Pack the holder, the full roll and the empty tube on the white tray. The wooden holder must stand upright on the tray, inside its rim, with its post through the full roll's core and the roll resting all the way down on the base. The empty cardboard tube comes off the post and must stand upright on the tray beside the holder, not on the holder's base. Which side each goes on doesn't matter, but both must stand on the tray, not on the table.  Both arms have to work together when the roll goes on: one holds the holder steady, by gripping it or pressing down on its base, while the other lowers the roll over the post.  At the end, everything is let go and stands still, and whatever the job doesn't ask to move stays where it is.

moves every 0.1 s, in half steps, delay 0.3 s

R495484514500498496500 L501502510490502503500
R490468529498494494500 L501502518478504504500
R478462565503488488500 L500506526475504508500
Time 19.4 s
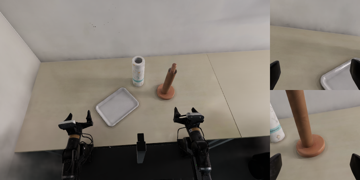C560 R567703343490530595598517505100 L420699336493523597599488510100

R467462594511486485500 L498504530479506511500
R462470622517484483500 L498500524489506507500
R461476636521486481500 L501492514496504504500
R455480633521484483500 L501488508
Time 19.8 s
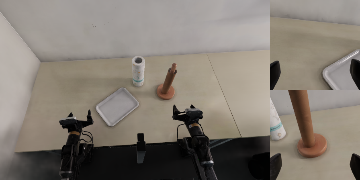C560 R565702349487534593599515509100 L419702339493535593599491510100

R447486623519482487500 L502488506
R455490595515486493486 L502488506
R467494574510490497486 L502488506
R477492543508494497493 L502488506
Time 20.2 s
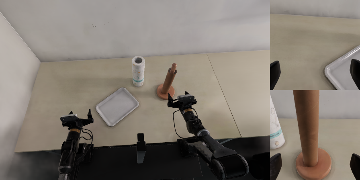C560 R559701369483531594599504516100 L419703340493539592599495510100

R484492523506496498500 L502488506
R491492509 L502488506
R495494508 L500490504
R495492508 L500492502
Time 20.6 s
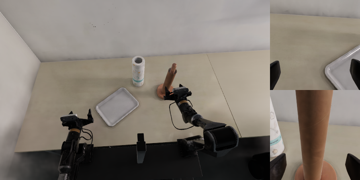C560 R554702380480529594598501520086 L419703340493539592599495510100

R498492506 L500492502
R498492506 L500494502
R497492508 L500496502
R497492508 L500496502
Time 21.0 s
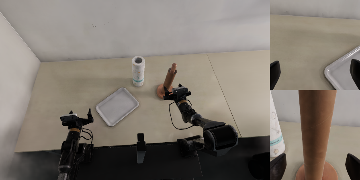C560 R554702380480529594598501521086 L419702341493539592599495510100

R498492506
R498492506
R498492506
R498492506
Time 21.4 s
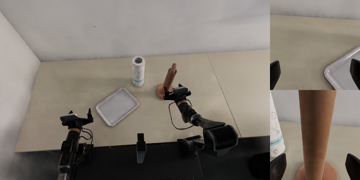C560 R554702380480529594598501521086 L419702341493538592599495509100

R498492506
R498492506
R498492506
R492494528
R487496549
R481500569
R481504579
R483506567502498498495
R486506551502498498495
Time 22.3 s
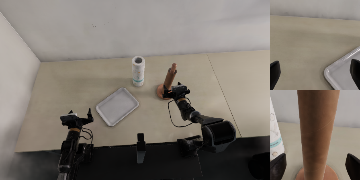C560 R553703384480529594598501521086 L419702341494538592599494509100

R492502528502498500492
R495498514502498500492
R496496506504498500492
R496496506502498500492
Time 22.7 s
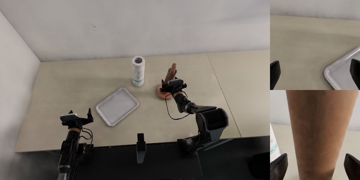C560 R551704394480529594598501521082 L419702341494538592599494509100

R496496506502498500492
R496498504502498498492
R496498504502498498492
R496498504502498500492
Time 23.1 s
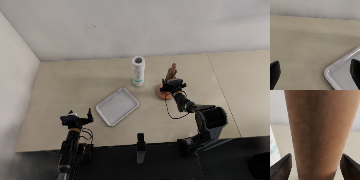C560 R550704395480528594598501521068 L419702341494538592599494509100

R498498504502498500492
R498498504502498500492
R496498504502498500492
R498498504502498500492
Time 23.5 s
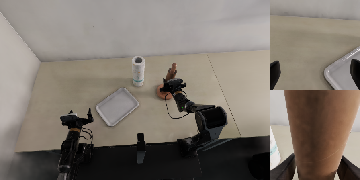C560 R550704395480528594598501521058 L419702341494538592599494509100

R498498504502498500492
R498498504502500500495
R498498504502500500495
R498498502502500500506
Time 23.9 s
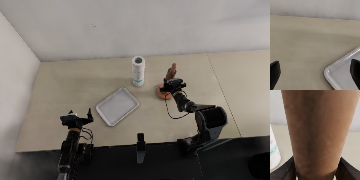C560 R550704395479528594598501521050 L419702341494538592599494509100

R500474502
R504450504
R508402503
R508368503502502500500
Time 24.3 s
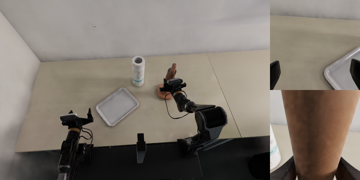C560 R550704395479528594598501522050 L419702341494538592599494509100

R508342501
R508334499498504498500
R506330496
R504330496
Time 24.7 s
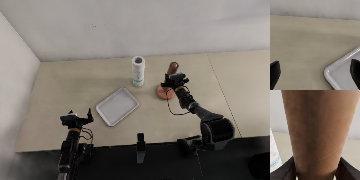C560 R550692396480528594598501521050 L419702341494538592599494509100

R504330494
R506332494
R506344494
R506358494
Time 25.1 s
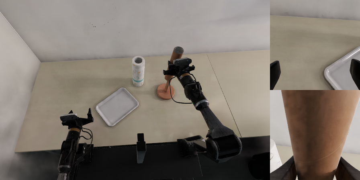C560 R550660397480528594598501520050 L419702341494538592599494509100

R504396498
R504424502
R504462504
R504488504
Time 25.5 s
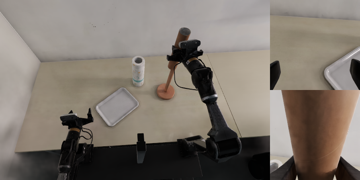C560 R550632396480526594598500520050 L419702341494538592599494509100

R504500504
R504502504
R504500504
R504498504
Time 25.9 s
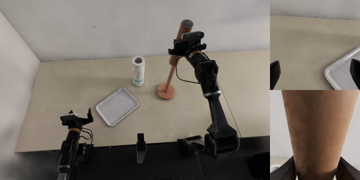C560 R550625396481528594598500520050 L419702341494538592599494509100

R504498504
R504498504
R502498504
R502498504
R502498504
R502498502
R502498502
R502498502
R480490499502496500500
R458482495502488500500
R419488484500478500500
R389498476500468500500
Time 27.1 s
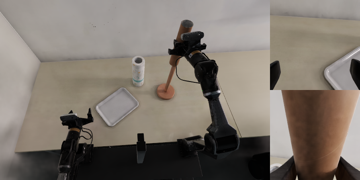C560 R551626396481528594598500520050 L419702341494538592599494509100

R373540475500464500500
R373576481500466500500
R379608488502468500500
R387618488502472500500
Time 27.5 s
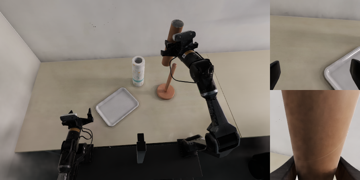C560 R537624394468528591594500533050 L419702341494538592599494509100

R392622493504474502500
R392624495504476502500
R394628497506476502500
R394626497504478502500
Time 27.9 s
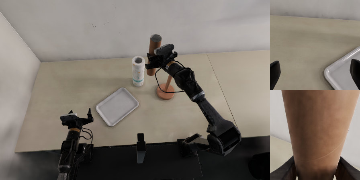C560 R519640391454529584588501548050 L419702341494538592599494509100

R394626495506478502500
R396626493506480500500
R398626493504480502500
R398626493504482502500
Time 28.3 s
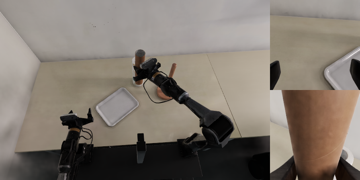C560 R500666390442529576579501561050 L419702341494538592599494509100

R404618493504482502500
R408614490504484502500
R436594492504488504500
R456574493506492504500
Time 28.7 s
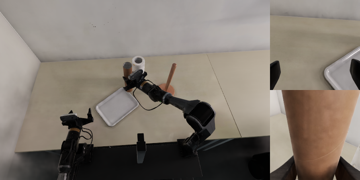C560 R483689390434530569573501569050 L419702341494538592599494509100

R476548496504496504500
R488534497
R494518496
R498506496
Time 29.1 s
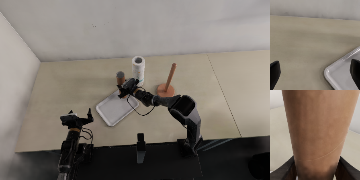C560 R473706388431530565569500573050 L419702341494538592599494509100

R498506494
R498506494
R500506494500498500536
R500506494500498500536
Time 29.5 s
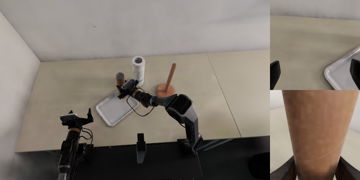C560 R472709389430528566569500573050 L419702341494538592599494509100

R500506494500498500523
R499504492
R499504492
R499504492
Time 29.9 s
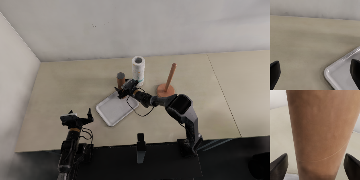C560 R472709389430528566569500573083 L419702341494538592599494509100

R499504492
R499504492
R498504494
R498504494
R498504494
R498502494
R498502494
R498502494
R498502494
R500502494
R500502494
R498502494
R498502496
R498502496
R498500496
R498500496
R498500496
R513496481
R530490466
R552480447
R565466436
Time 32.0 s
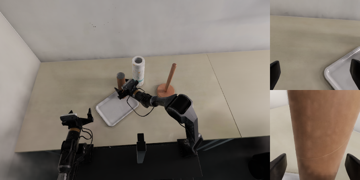C560 R473710388430528566568500573085 L419702341494538592599494509100

R578468449504504502500
R589478466502508502500
R614492480500516500500
R639498490498524498500
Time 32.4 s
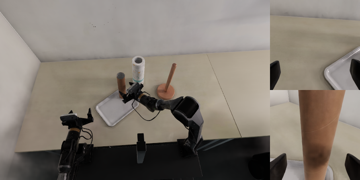C560 R482709380430530565568500573085 L419702341494538592599494509100

R653504490496530496495
R655506491494532496495
R659508495494536496492
R659510497494540496492
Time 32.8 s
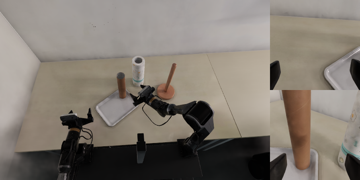C560 R501708376437532571575500566084 L419702341494538592599494509100

R656512509492544495492
R651516518490546495492
R632514531490542497494
R612514538490538497500
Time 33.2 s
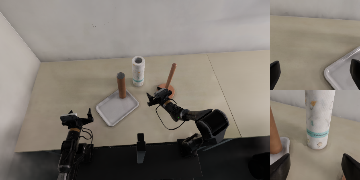C560 R524709376452535580586500552075 L419702341494538592599494509100

R580510534492528497500
R556508532494520500500
R533506520496512500500
R517506511498506500500
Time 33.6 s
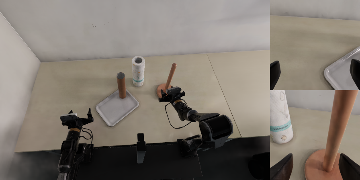C560 R548711381475540588596500527067 L419702341494538592599494509100

R506504504
R504502502
hold
hold
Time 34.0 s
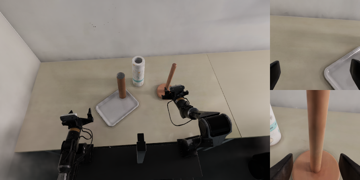C560 R553712384481542589598500520067 L419702341494538592599494509100

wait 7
R495508518
R489512537
R486516555
R484516565
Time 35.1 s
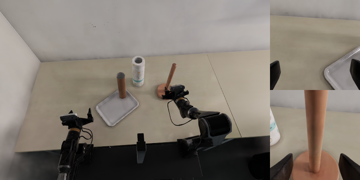C560 R554712385482542589598500520067 L419702341494538592599494509100

R486512555502500500460
R489510541502500500460
R495504522502500500460
R497500510502500500477
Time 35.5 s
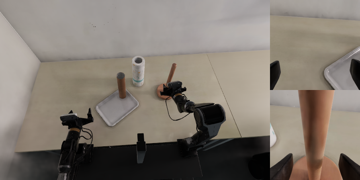C560 R552716393482543588598500520059 L419702341494538592599494509100

R498498504502500500484
R498498502502500500484
R498498502502500500484
R498498502
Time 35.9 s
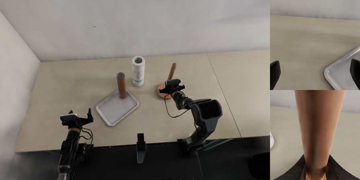C560 R551717397482543588598500520025 L419702341494538592599494509100

R498498502
R498498502
hold
R497478508508500503490
R497460514514500503490
R495428512514500503490
R495394510512500503490
R485390491512496503490
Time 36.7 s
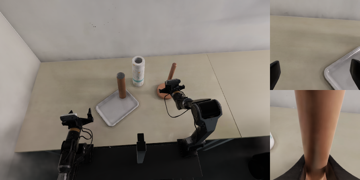C560 R551717397482543588598500520025 L419702341494538592599494509100

R474404470510492503490
R463438453508488503490
R462464445506486502490
R475478460506490500490
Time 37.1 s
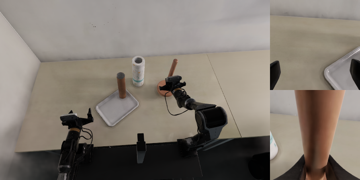C560 R550707397480541589598500521025 L419702341494538592599494509100

R487478481506494500490
R496474496508498503490
R498470500510500503490
R498470500510500503490
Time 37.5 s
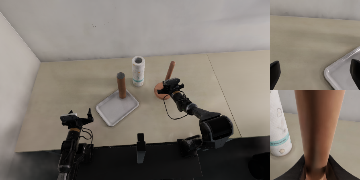C560 R545704389474542587596501528025 L419702341494538592599494509100

R500470500510500503490
R500470502510500503490
R500472502510500503490
R500472502510500503490
R500472502510500503490
R500470502510500503490
R498470500510500503490
R498474502508500503490
R500478502508500501490
R500480502508500501490
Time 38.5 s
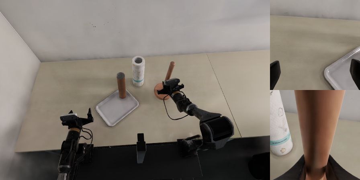C560 R544704389474541587596501528025 L419702341494538592599494509100

R500480502508500501490
R500478502508500503490
R500480502506500502490
R500480502506500502490
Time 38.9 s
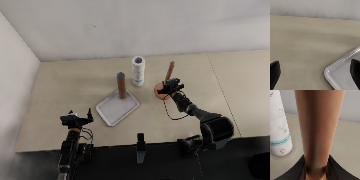C560 R544703389474541588596500528025 L419702341494538592599494509100

R498480502506500502490
R498480502506500502490
R498480502506500502490
R500480502506500502490
R483486487504494500490
R466494474500488500490
R431494447500474500490
R407490429500466500490
R384484414500456500490
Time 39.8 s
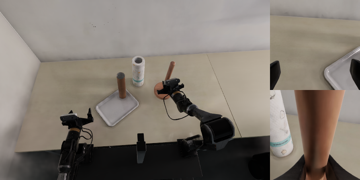C560 R543702388473540587596500530025 L419702341494538592599494509100

R370480407502452500490
R368480405502450500490
R366484405502448500490
R361490418502452502490
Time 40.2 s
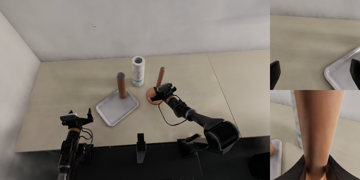C560 R527701376455541580587501549025 L419702341494538592599494509100

R352490430502454504490
R342502463504462502490
R338510489504470504490
R339512511504476504490
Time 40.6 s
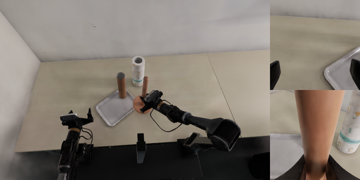C560 R507701362437542565572501569025 L419702341494538592599494509100

R340512519504480506490
R358508520504486506490
R375506517504488506490
R411514512504492504490
